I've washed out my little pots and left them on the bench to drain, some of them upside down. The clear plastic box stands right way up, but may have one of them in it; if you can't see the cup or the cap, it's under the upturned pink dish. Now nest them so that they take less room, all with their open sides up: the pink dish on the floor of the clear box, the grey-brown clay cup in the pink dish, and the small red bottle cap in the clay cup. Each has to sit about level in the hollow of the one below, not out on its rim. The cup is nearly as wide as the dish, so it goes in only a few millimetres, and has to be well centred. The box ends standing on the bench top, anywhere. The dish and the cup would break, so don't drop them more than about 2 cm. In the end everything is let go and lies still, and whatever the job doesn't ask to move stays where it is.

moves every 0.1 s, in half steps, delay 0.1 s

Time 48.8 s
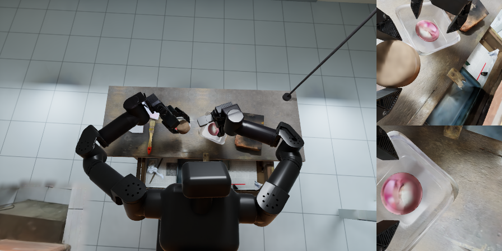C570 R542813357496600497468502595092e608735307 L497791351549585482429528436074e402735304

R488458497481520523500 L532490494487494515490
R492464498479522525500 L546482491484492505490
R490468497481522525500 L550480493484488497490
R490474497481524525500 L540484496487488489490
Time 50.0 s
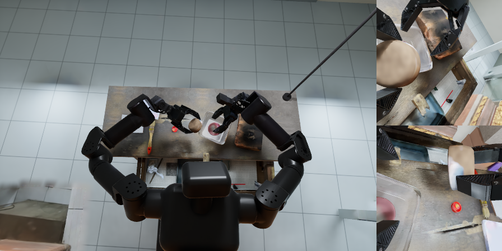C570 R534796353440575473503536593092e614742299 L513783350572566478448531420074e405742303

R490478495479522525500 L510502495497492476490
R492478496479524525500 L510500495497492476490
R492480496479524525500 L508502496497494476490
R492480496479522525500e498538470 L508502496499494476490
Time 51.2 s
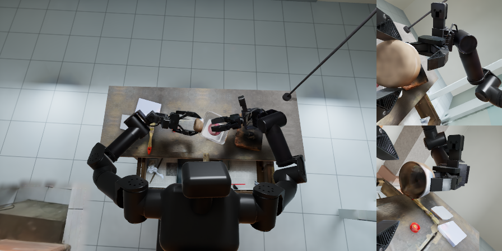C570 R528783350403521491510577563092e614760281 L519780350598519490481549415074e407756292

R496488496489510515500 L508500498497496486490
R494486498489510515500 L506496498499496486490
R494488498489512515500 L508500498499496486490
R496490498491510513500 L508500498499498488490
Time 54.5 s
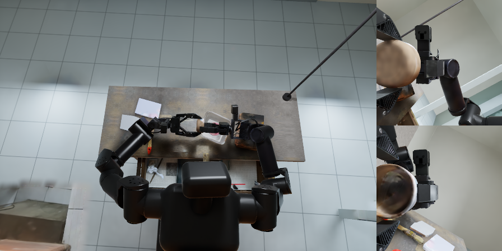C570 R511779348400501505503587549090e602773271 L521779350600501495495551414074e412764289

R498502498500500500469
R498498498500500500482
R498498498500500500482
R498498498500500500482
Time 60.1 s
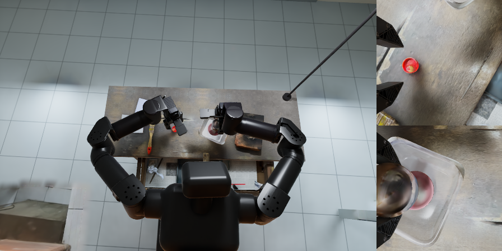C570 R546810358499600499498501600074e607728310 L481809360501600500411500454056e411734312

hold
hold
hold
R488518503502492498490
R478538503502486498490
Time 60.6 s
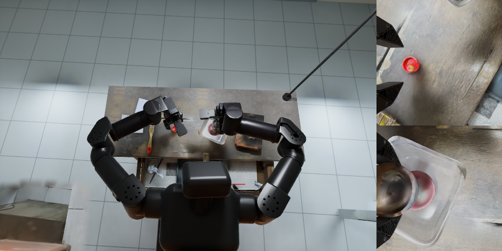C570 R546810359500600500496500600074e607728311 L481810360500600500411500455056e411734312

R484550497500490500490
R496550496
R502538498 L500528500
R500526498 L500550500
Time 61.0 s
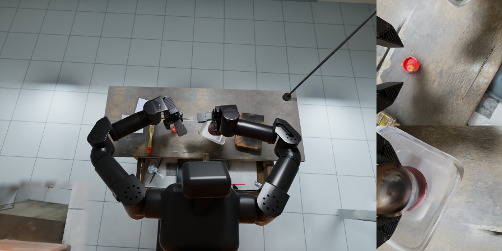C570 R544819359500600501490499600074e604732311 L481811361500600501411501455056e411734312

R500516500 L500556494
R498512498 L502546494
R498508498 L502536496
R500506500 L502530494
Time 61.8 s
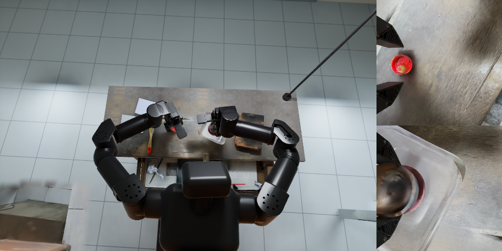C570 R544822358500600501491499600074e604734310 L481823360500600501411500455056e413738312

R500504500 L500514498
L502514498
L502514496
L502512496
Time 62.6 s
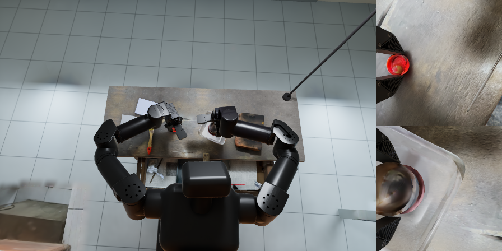C570 R544823359500600501490499600086e604734311 L481826360500600501411500455034e414739312

L502502498500500498490
L502502498500500498490
L500504498
hold
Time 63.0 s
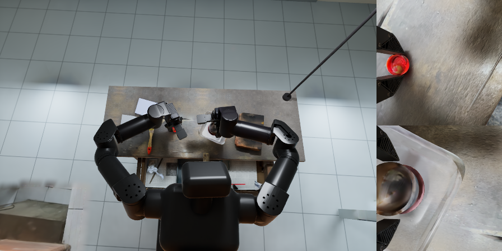C570 R544823359500600501490499600089e604734311 L481826360500600501411500455034e414739312

hold
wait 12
R500482500 L500476498
R500464500 L500448498
R508440504500500504500 L502410506
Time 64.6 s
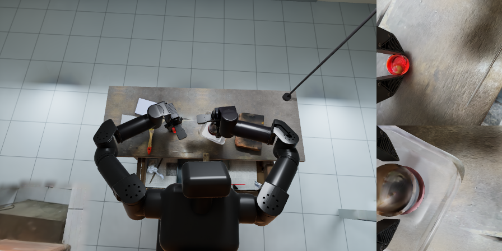C570 R544821358500600500490500600089e605733310 L481824359500600499410499455034e413738312

R514428503500502506500 L503386510
R524442505503504512500 L531408512
R528462502501506518500 L555440511
R534478498499506516500 L564462502
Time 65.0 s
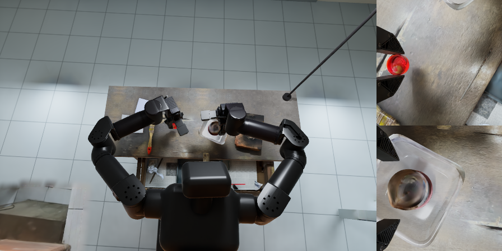C570 R547810358494600501492499600089e611728308 L484808360500600499411499454034e413734314

R532484498499506514500 L568478502
R528488498499504516500 L574490504
R532492498501506516500 L578498501
R534492498501506516500 L576500499
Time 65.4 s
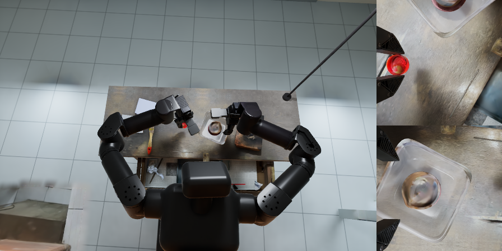C570 R553806358483598501495498600089e620728300 L498805360500600500411500455034e422734319

R532492496499506516500 L576498499e562490528
R534492498499506516500 L576498499e564486528
R534494500499506516500 L576496503
R536494500499506516500 L578498501
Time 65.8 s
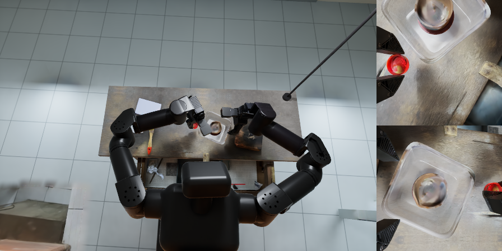C570 R559805358471596501499498600089e627728292 L512806359500600500411500455034e434734324

R534492500499506516500 L578500499
R534492500499506516500 L576498501
R532494500499506514500 L568498502
R528496498501506512500 L558498501e555482511
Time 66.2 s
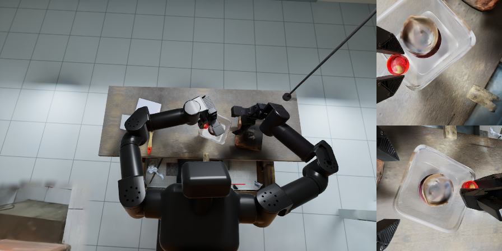C570 R565803357460592502502499600089e632727285 L527806359500600500411500455034e447735326

R522496499501504510500 L546498501e545480507
R516498499498502506500 L526494506
R512498499498502504500 L522496505
R508496500500502506500 L522498503
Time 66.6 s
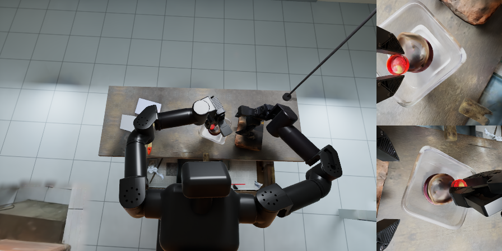C570 R569803357455589503504499600089e634727281 L535807359500600500411500455034e455733327

R510496499 L522496501
R510498499500502504500 L518496501
R506498500 L514498503e516484503
R506498502 L514498503e516482503
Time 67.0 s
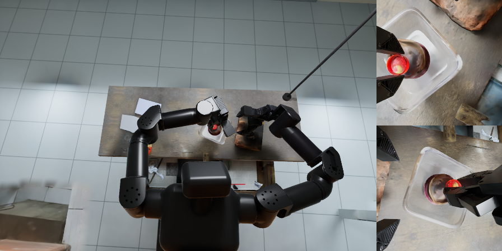C570 R570802357452588503505499600089e635727279 L539807358500600500411500455034e459732327

R504496502500502504500 L510494507
R506496500e502508492 L512494505
R508498500 L510496503
L506496502
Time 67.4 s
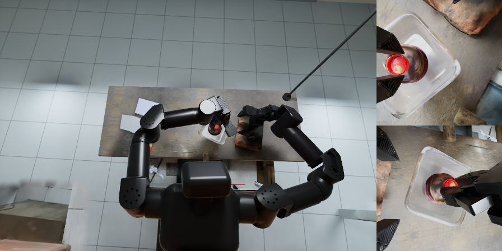C570 R571802357451587504506499600089e635727278 L541807359500600500411500455034e461731328

L502496502
L500496502
L500496502
L500496502
hold
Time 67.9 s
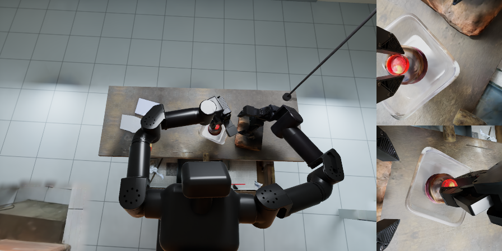C570 R571802357451587504506499600089e635728278 L542807359500600500411500455034e462731328

hold
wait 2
L498514502
L498524502
L496530500
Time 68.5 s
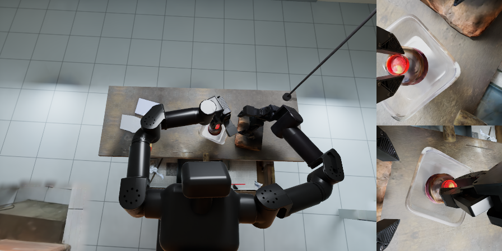C570 R571802357451587504506499600089e635727278 L542807359501600501411501455034e462731328

L498524498
L498520498
L498516498
L500512498
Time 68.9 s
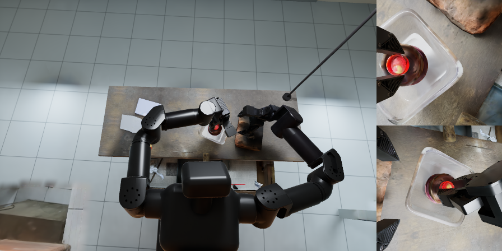C570 R571802357451587504506499600089e635727278 L541811359500600500411501455034e462732327

L500512498
L500514498
L500516498
L500512498
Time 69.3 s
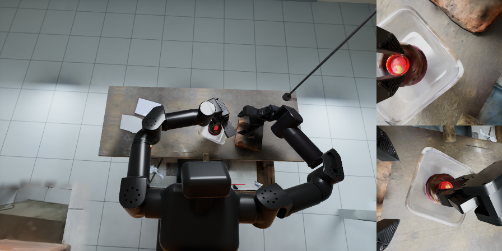C570 R571802357451587504506499600089e635727278 L541813360500600500411501455034e462733327

L502506498
L502504498
L502504498500500502514
L500504498500500502506
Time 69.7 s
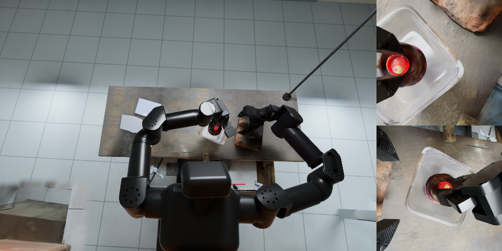C570 R571802357451587504506499600089e635727278 L541814360500600500411500455035e462734327

L500504498
hold
hold
hold
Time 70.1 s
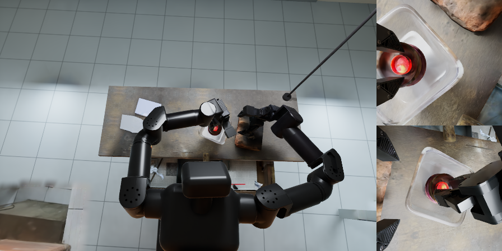C570 R571802357451587504506499600089e635727278 L541815359500600500411500455040e463733327

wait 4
L500480500
L500460500
L482438501500500498506
L462432502502500498506
L450448505502500498514
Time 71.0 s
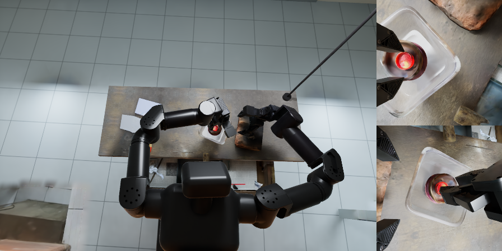C570 R571802357451587504506499600089e635727278 L539807358499600500410499455042e460731328

L454466503502500498511
L460478500500498500507
L470482500
L482486503
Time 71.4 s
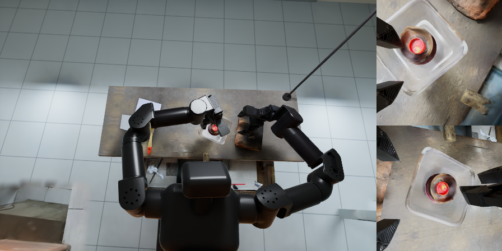C570 R571802357451587504506499600089e635727278 L530802358499600500411499455054e450728329

L484488503502500498507e480480503
L486488501502500498507e480478503
L482488503502500500505
L486492503
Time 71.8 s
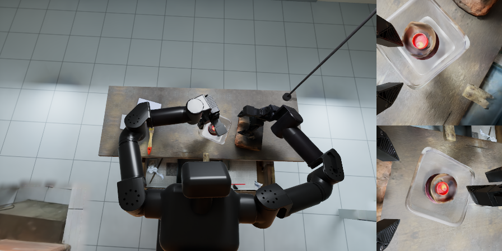C570 R571802357451587504506499600089e635727278 L527800358500600500411500455059e446726329

L488494501
L490492501
L490492501
L490492501
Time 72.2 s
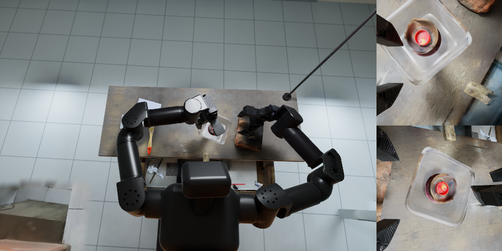C570 R571802357451587504506499600089e635727278 L524800358499600500411500455060e444725329

L496494500e494484502
L500494502e498484502
L498494504
L500496502
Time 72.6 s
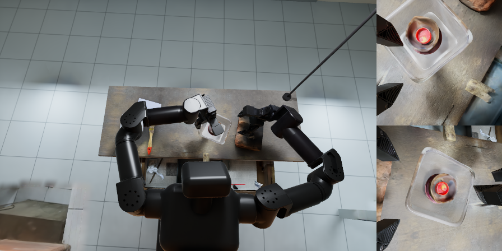C570 R571802357451587504506499600089e635727278 L523799358499600500411500455060e443724329

hold
hold
hold
hold
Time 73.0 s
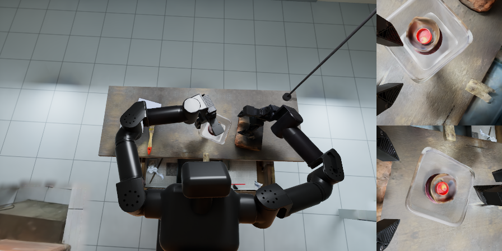C570 R571802357451587504506499600089e635727278 L524799358500600500411500455060e443723329

hold
hold
hold
hold
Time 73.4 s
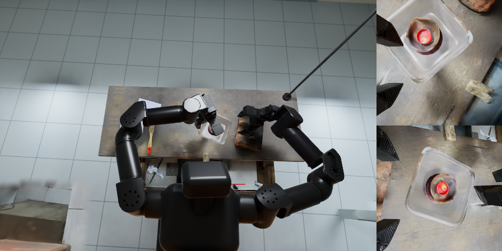C570 R571802357451587504506499600089e635727278 L524799358500600500411500455060e443723329

hold
hold
hold
hold
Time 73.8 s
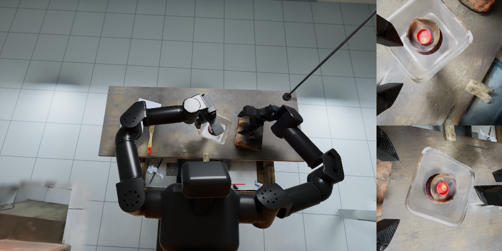C570 R571802357451587504506499600089e635727278 L524799358500600500411500455060e443723329

done
